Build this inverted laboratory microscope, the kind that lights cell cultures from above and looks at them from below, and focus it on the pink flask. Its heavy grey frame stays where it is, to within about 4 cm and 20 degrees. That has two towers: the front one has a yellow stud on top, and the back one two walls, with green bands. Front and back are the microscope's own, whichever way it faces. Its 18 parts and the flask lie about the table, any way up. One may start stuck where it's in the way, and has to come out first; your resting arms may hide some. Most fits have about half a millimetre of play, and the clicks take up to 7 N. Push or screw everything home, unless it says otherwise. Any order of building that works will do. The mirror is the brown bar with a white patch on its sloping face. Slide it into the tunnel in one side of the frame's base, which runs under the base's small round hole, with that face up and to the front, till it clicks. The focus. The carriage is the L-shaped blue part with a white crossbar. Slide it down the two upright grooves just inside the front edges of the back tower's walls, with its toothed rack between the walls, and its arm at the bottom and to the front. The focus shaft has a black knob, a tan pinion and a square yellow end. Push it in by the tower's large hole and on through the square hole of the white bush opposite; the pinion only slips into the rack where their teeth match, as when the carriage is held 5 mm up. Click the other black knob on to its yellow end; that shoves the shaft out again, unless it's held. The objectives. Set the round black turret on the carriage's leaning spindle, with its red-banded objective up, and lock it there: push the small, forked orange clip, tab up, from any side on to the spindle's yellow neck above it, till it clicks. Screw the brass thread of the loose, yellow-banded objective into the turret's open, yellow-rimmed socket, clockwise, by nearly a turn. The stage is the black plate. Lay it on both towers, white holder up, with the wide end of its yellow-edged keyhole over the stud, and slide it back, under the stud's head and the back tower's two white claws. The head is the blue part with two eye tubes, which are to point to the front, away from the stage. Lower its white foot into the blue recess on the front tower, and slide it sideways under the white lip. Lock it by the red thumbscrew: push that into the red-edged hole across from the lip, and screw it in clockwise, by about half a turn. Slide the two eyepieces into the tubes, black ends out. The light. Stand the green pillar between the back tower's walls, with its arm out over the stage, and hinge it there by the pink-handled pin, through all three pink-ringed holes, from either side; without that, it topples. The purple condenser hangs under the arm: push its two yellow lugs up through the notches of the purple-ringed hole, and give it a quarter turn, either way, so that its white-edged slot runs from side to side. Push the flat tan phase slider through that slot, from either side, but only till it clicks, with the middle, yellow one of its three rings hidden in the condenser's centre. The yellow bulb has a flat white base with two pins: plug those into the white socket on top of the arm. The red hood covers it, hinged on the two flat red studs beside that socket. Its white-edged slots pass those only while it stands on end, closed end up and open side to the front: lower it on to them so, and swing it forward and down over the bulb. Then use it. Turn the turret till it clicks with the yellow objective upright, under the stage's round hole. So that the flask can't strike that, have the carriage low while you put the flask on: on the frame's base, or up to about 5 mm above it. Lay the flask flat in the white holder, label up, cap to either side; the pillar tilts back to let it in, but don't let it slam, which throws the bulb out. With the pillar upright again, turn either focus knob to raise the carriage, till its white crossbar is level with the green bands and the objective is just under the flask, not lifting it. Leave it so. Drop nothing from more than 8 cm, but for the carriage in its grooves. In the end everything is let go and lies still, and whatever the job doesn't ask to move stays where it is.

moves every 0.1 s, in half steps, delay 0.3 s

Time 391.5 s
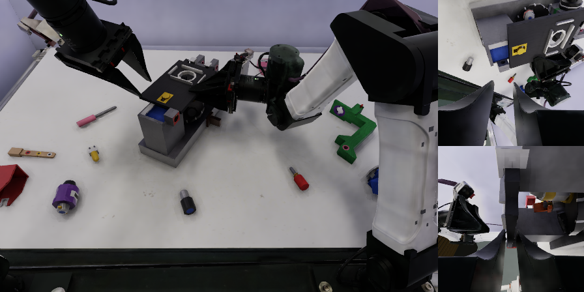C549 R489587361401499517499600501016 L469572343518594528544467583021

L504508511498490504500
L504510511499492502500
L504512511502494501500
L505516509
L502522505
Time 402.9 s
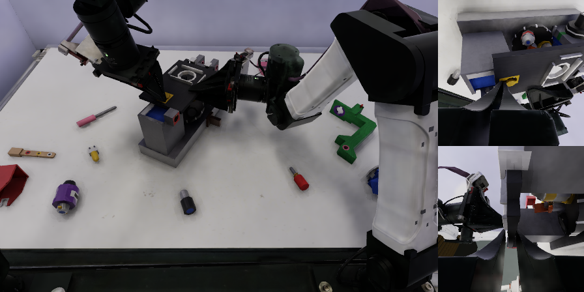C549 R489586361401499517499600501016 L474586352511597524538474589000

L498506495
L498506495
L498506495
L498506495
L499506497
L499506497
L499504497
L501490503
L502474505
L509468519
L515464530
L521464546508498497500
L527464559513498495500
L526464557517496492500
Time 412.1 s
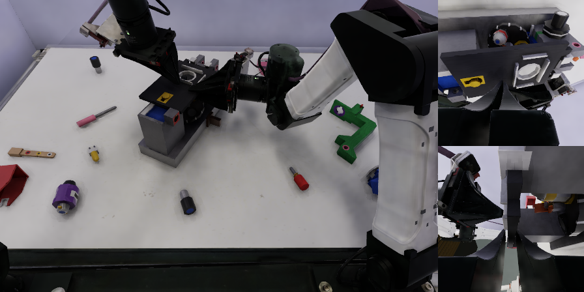C549 R489586361401499517499600501016 L480583364511597522538476589000

L500518500
L498518499
L498518499
L498518499
L499518497
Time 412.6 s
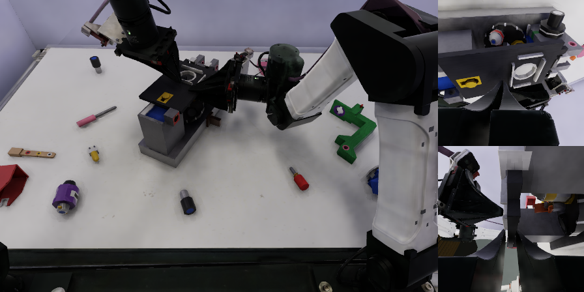C549 R489586361401499517499600501016 L481583365511597523538474589000

L497516497
L499508497
hold
hold
hold
L498502499
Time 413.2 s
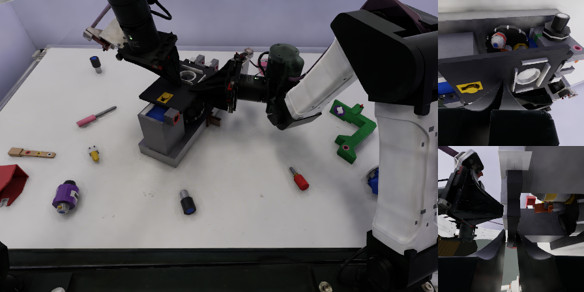C549 R489586361401499517499600501016 L480586365511597522538476589000

L498506499499500502500
L498510499
L498512499497500503500
L500512504
L502512510
L504512515499500502500
L507510520
L507510520502500501500
L508510523
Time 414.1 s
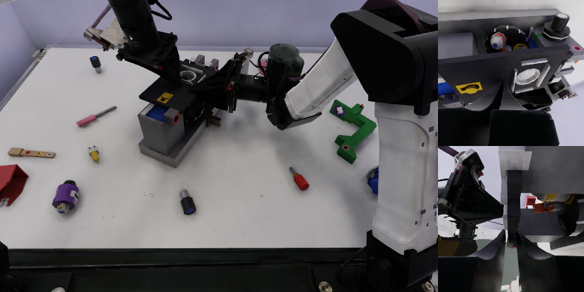C549 R489586361401499517499600501016 L481586365511597522538475589000

L506510522
L507508525502498501500
L507508525
L506508522504498502500
L509506525
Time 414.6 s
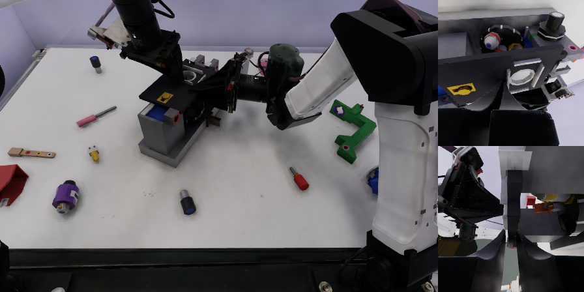C549 R489586361401499517499600501016 L482586367512597523538475589000

L509504530507496499500
L509504534509496499500
L512502538512496498500
L512502538512496498500
L510502537512496498500
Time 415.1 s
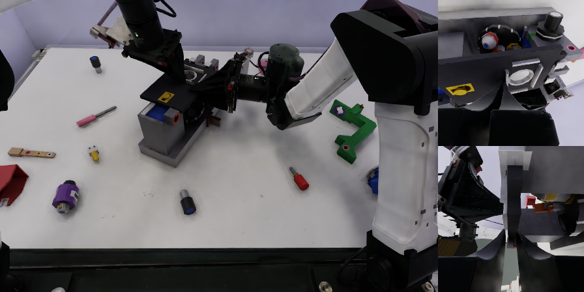C549 R489586361401499517499600501016 L482586368512597522538476589000

L510502537512496498500
L510502537512496498500
L510502537512496498500
L510502537512496498500
L510502537512496498500
L510502537512496498500
L513498536512496497500
L513496536512496497500
L515494537515496496500
L517490536515496496500
L517488536516496494500
L520486535518496495500
L521486537518496495500
L522488540518496495500
L519488543518496495500
L515488546518496495500
L516488544518496495500
L518488545518496495500
L519488543518496495500
L519488543518496495500
L519488543518496495500
L519488543518496495500
L519488543518496495500
L519488543518496495500
L521488546518496495500
L524488550518496495500
L525488552518496495500
L522492544515496496500
L523492547515496496500
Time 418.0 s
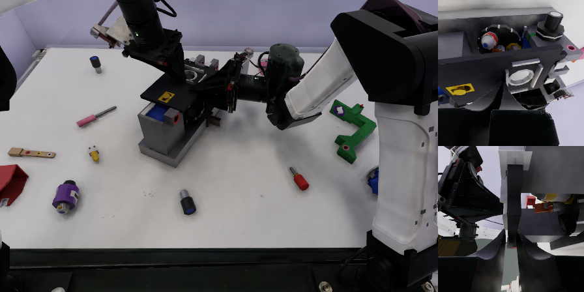C549 R489586361401499517499600501016 L483586369512597522538475589000

L525490548516496494500
L528490551516496494500
L528490556518496493500
L528490556518496493500
L500500500500500500500
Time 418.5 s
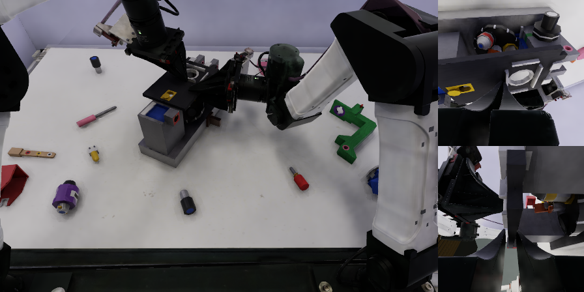C549 R489586361401499517499600501016 L483586370511597521539476589000

hold
L500500500
L500498500
L500496500
L501494498
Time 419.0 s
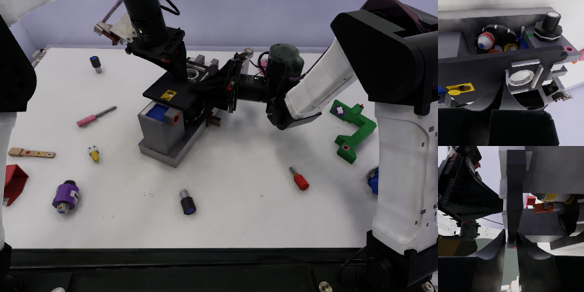C549 R489586361401499517499600501016 L483586370510598519539478589000

L499492497
L499492497
R500500500500500500512 L499482497
R500500500500500500512 L499470497
R500500500498500499509 L500452500
L500432500
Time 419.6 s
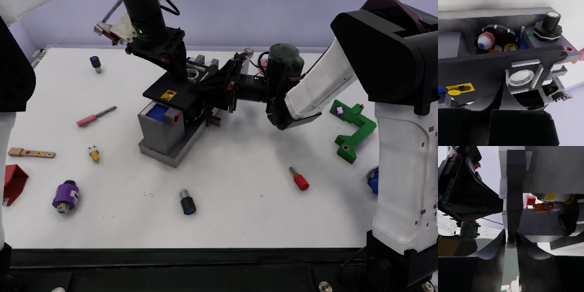C549 R489586361401499517499600501017 L483586370510598519539478589000

R517502496 L471432501500490496500
R535502494 L437444495496478494500
R541502491 L421464486491474496500
R556502491500502500500 L408458486495468491535
R560500491 L411444484501466487535
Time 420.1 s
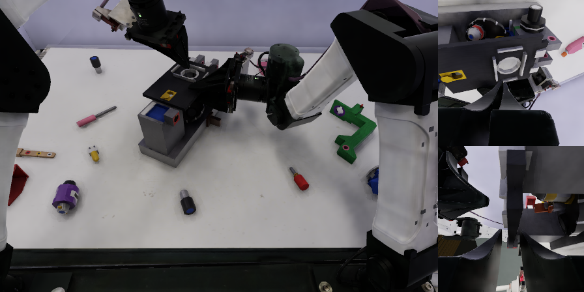C549 R489586361401499517499600501027 L484579372512597522538475589000

R559500489503500499500 L418440482504466485529
R562496512500508496517 L420442489510464482500
R565496530498516490517 L420452494510464482500
R564498543495520487512 L424466494507464483500
R567506551489524484500 L426474494507464483500
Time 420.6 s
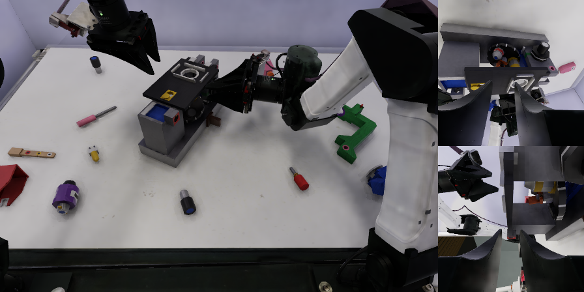C549 R499587362402500521500600500029 L466578371510598517520481596034

R569512556486528481500 L427480492507462483500
R566512559485528480500 L431482488507464483500
R573508558485530478500 L430488490505462483500
R579504554485530478500 L430494490505462483500
R572508544485526478500 L439498491504464485500
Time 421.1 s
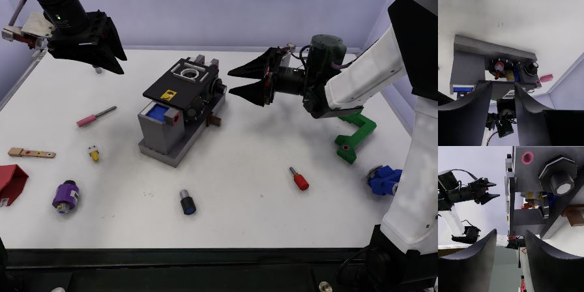C549 R513586372407509536508600496043 L447579368512598518495482598034

R578510536482526477500 L439508491503464484500
R579512530480526476500 L441514496503464484500
R576510522480524476500 L443516495502466486500
R579506514481522474500 L444524498499466487500
R577506507481520474500 L446528499499466487500
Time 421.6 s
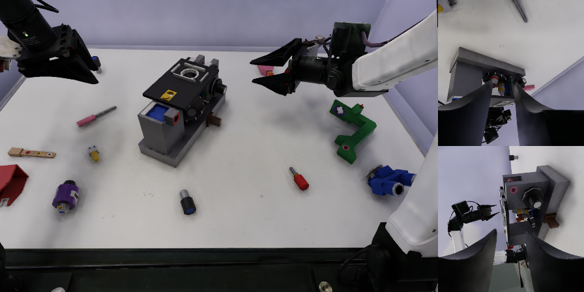C549 R526585380416521550518598488043 L434584366513597518474486595034

R576506500479518473500 L448532499499466487500
R555504509482512471500 L447540497497466486500
R533502519484508467500 L449544498497466486500
R513502521489502471500 L460540498497470486500
R533528519482506466500 L470544498497474488500
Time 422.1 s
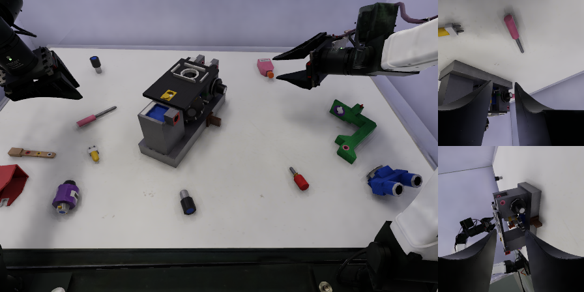C549 R542585384430540559530592475043 L420595364516598516452494588034

R551560513474512465500 L478546499497478488500
R547568507473510471500 L488536502496484489500
R561576496469512471500 L493528501497486492500
R574576486466514472500 L496518505499490493500
R580564487470514474500 L499514502501492494500
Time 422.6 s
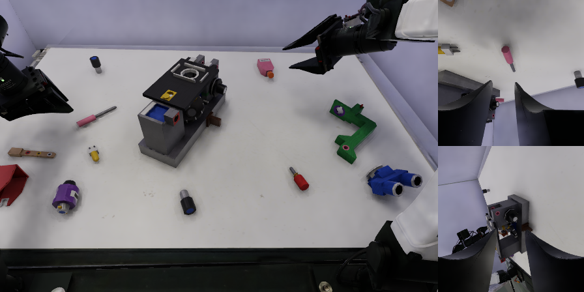C549 R547582389441552561545585471043 L414604362518597515441498580034

R586560478470514474500 L501512498499492493500
R586560467467512475500 L503512499498492495500
R581560463465510476500 L503510497498494495500
R583558455463510475500 L503506497498494495500
R582558446462508477500 L503504497498496495500
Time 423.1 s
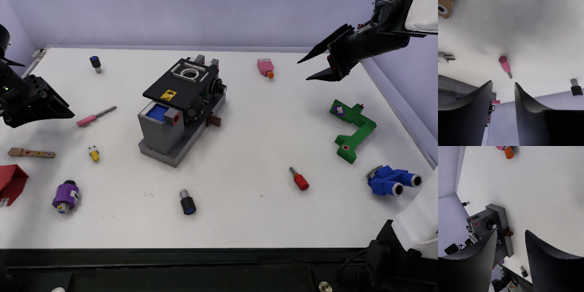C549 R560590388456569558554572456043 L413608363519597516438499578034

R578556440461508479500 L504502495498496495500
R579552434459506480500 L504502495498496495500
R578548429459504480500 L504500495496496494500
R573546427458504482500 L504500495496496494500
R570546419455502483500 L502498496
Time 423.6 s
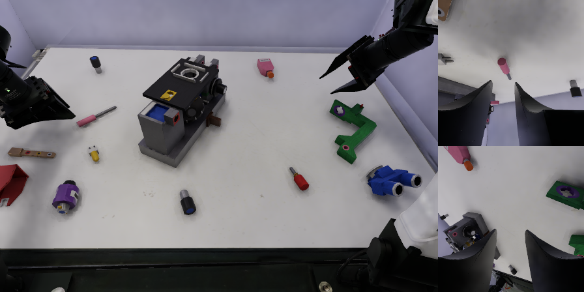C549 R576596380472584547561553441043 L412609363519597517437499578034

R563544420456500485500 L502498496
R554540425459500489500 L502498496
R536534442466500492500 L502498496
R527532448469498495500
R522530455473498497500
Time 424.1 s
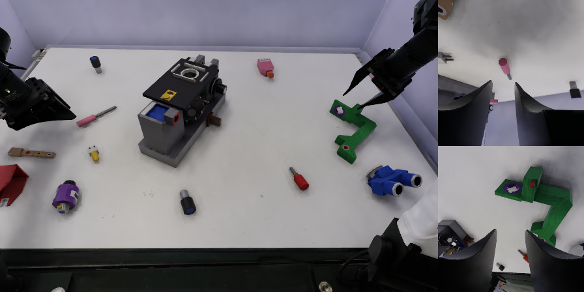C549 R589600369484594531564534431043 L413609363521596516436501577034

R521530457475498498500
R520530459477500499500 L498496504
R516530463478500499500 L498496504
R512532468480500502500 L498496504
R510536467480500502500 L498496506
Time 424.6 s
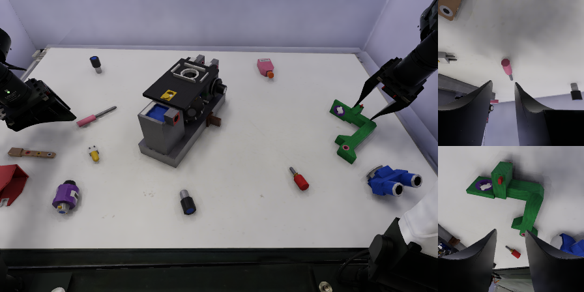C549 R594602363488597522566525429043 L413609362521597515436502577034

R506534470479502504500 L498496506
R503536473481502505500 L499496506
R500538474482502505500 L498496506
R498534475483502504500 L498496504
R497532477485502504500
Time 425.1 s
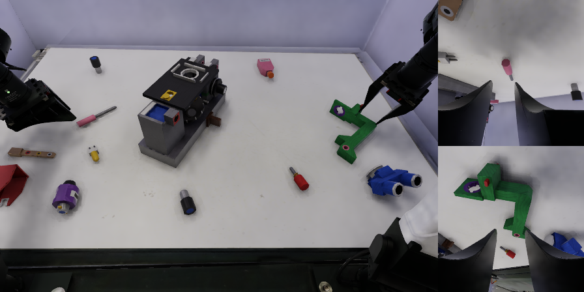C549 R596603361490598519567521429043 L413609362521597515436503577034

R497532477485502504500
R497532477484502506500
R497532477484502506500
R497532477484502506500
R496528479487502505500
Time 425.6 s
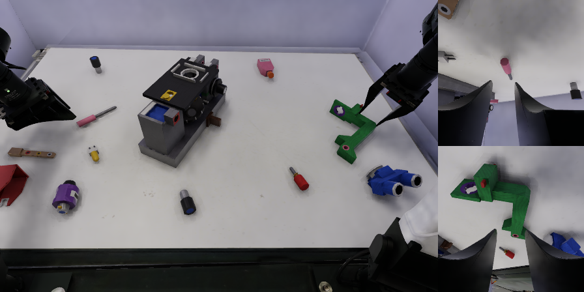C549 R596603361490598519567520428043 L413609362521597515436502577034

R495520481489500504500
R496508485492500503500
R499500493
hold
hold
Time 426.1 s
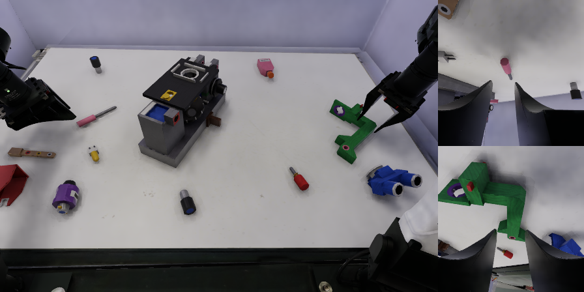C549 R596607358488598513566518427043 L413609362521597515436502577034

R501496503
R500496504
R502496505
R502496505
R502496505
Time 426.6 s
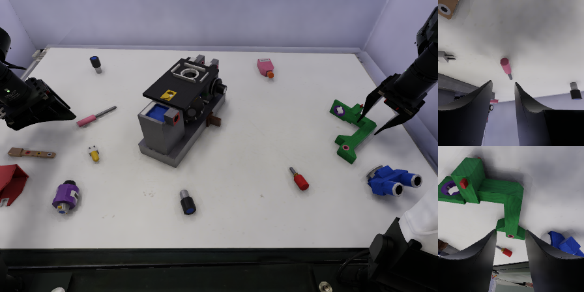C549 R596608357487599511566517427043 L413609362521597515436502577034

R502496505
R502496505
R502496505
R500496504
R500498504
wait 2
R501502503502500496500 L501506503501500503500
R501504503500502496500 L503512503498502504500
R501508503499502493500 L506516507
R498510504499502493500 L508520508498502506500
R500512504499502491500 L509526510498502506500
R498512506499502493500 L508524508498502506500
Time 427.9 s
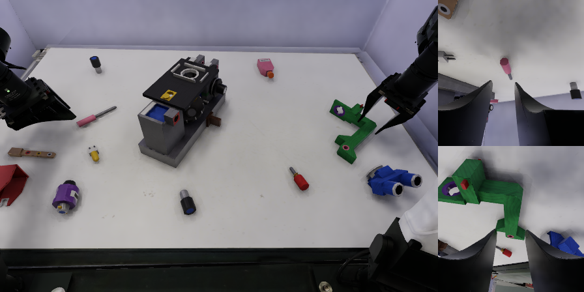C549 R596607357488599511566516427043 L413609362521597515436502577034

R496512505499504493500 L509526508498504506500
R494514504499504493500 L508526508498504506500
R497516503497504492500 L510530507496504505500
R497518503497504492500 L510532507496504505500
R496520500497504492500 L510532507496504505500
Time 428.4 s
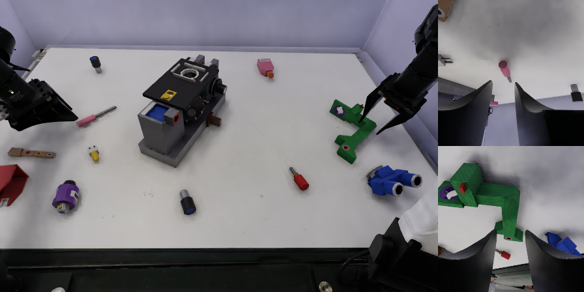C549 R597608358493599510566512426043 L413611363519597514436501577034

R496520500497504492500 L508526508
R496522500498504490500 L508526506
R494526498496504489500 L508528506
R495530496494506489500 L510530507
R496528494493506491500 L509532504
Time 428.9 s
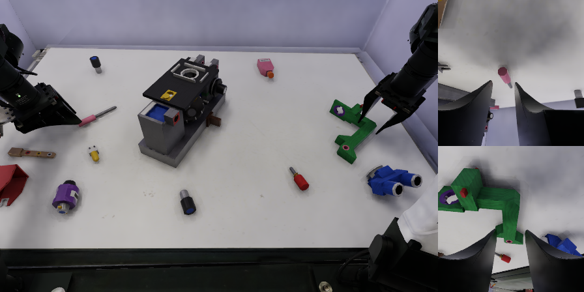C549 R597609358497599510567509426043 L414614364518597513437502578034

R496532494495506491500 L511532500
R497534492494506493500 L510528498
R496536494494504493500 L511528494
R496538494496504494500 L512530492495502502500
R496534494496504494500 L510530491495502502500
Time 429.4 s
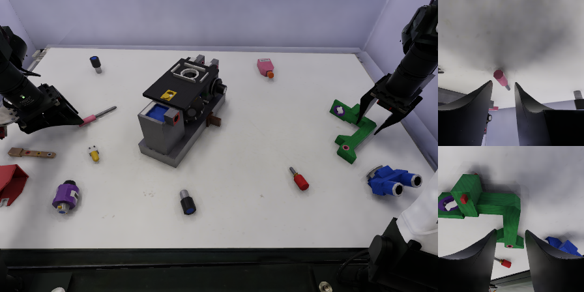C549 R598611359502600508566505425043 L414616366518597514437500578034

R494534493497504497500 L511530490495502502500
R495532496 L510528487493500501500
R496530494 L511528485493500501500
R494526493 L511528485493502501500
R492520492 L511528485493502501500
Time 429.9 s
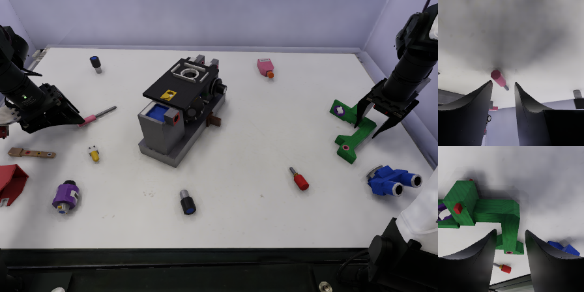C549 R598614359505600507566502425043 L414617367517597515437499578034

R493518491 L511526485493502501500
R493518491 L507518490
R493518491 L502506496
R493514491
R496508498
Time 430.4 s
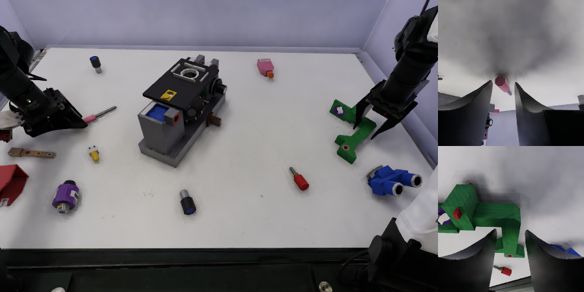C549 R598616360505600508566502425043 L416620365517598512438501579034

hold
hold
hold
hold
hold
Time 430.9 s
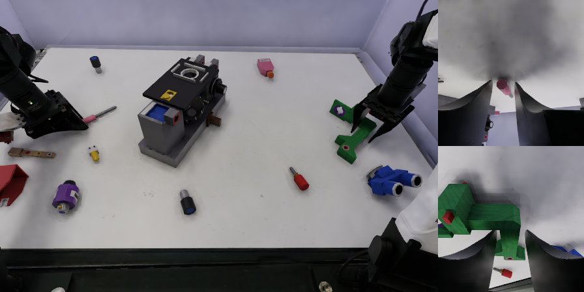C549 R597617359506600507565501424043 L415620365517598512438501578034

R499500497498500499460 L500498500500500500465
R499500497498500499460 L500498500500500500465
R499500497498500499470 L500498500500500500477
R499500497500498500477 L500498500500500500486
R499500497500498500477 L500498500500500500486
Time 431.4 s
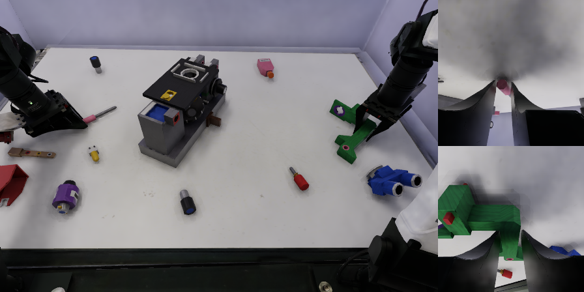C549 R597617359506600507565501424027 L415620365516598512438501578018

R499500497500500500477 L500498500500500500486
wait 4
R499486497 L500482500
R499472497 L500468500
R492448508504494500490 L506452516507506499490
R487424520508490501490 L513436540518512499490
R469416546521480502490 L523436569531520498490
R458412571533472503490 L533444584540530498490
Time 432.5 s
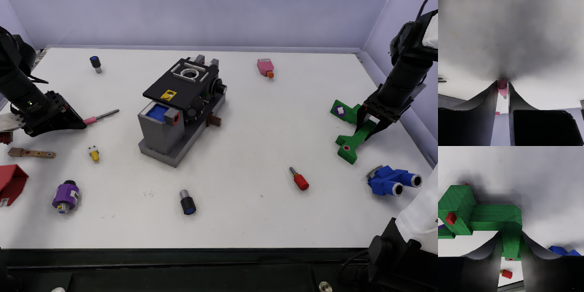C549 R597617359506600506565501424024 L416620364517598509438503578014

R464426567535474504490 L533458571537528496490
R458426578541472505490 L538462579541530496490
R457422590548470505490 L539468586545532496490
R465424585546474505490 L535472580540528498490
R456416592550470504490 L541470587545532497490
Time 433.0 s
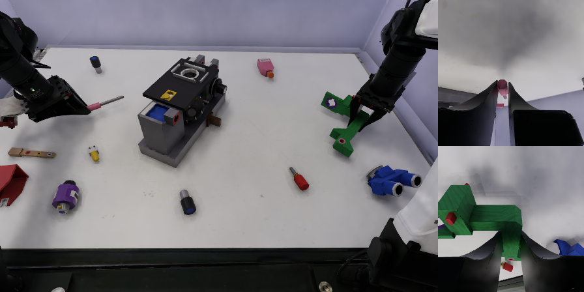C549 R591612362504599510573504431024 L419614372518596520445493584014

R450410596554468506490 L544466591547534496490
R458414587550472504490 L537466581543528497490
R450406592552468505490 L542462585547532496490
R445402592554466506490 L546458585549534497490
R454408582550470506490 L540458578545530497490
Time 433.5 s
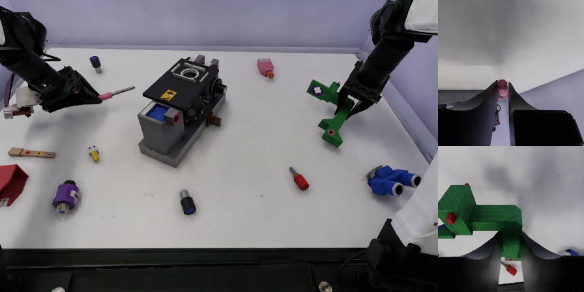C549 R582608371498597526583516446024 L425612383523591534459477588014

R446400585554468506490 L546456581548532499490
R439390587558466507490 L550452580550534500490
R448394580554470506490 L543454573546530498490
R437388580556466507490 L548450575550532500490
R434386578556464507490 L553446575553534499490
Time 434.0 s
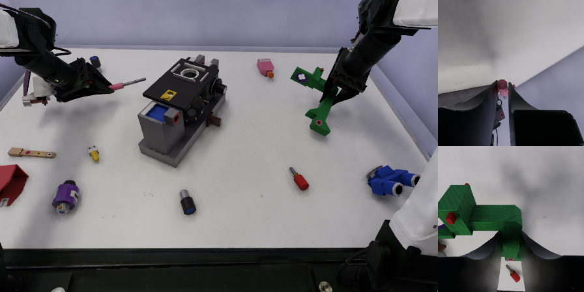C549 R574605378492592537589524461024 L430610391528585544471464589015

R443392571551470507490 L545448567548530499490
R435384570555466509490 L551444568552534501490
R428374571560464508490 L554440567554534501490
R444380563553470508490 L545444558548528501490
R454386556549476508490 L537448551541524500490
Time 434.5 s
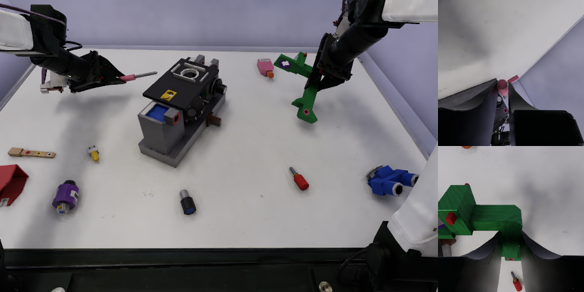C549 R564600385483586549593530480024 L438608399535577554484448584015

R448382554551474509490 L540446548546526500490
R436374557555468509490 L548440556552530501490
R436374553555468509490 L547442553550530500490
R423364552560464508490 L556438552554532501490
R420358550561462509490 L558432551558534503490
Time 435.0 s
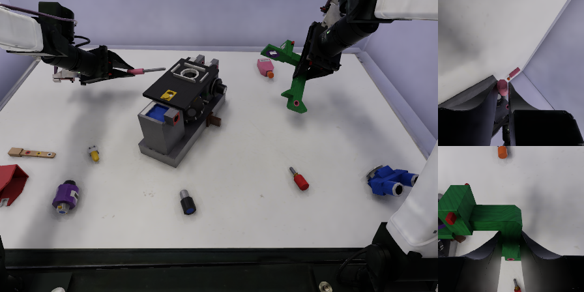C549 R556594390474578557594534496024 L443605404541569560494436577015

R439370546555470509490 L545436543551528502490
R452378540548474510490 L537440540546524500490
R447372538553472510490 L539440536546524500490
R432362536558466512490 L544438539551526502490
R437366534554470510490 L540442534548524501490
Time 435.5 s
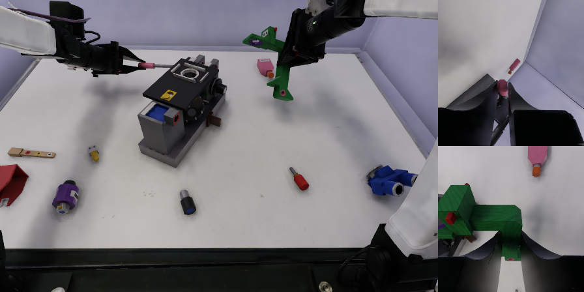C549 R544587393463569563592534516024 L451602409548559565505424565015

R443370530550472511490 L537444529541522500490
R441366527553470510490 L534442528541520500490
R430358526558466512490 L533440529543520501490
R438362528556470511490 L529444528539518500490
R446366525552474511490 L528448525535516500490
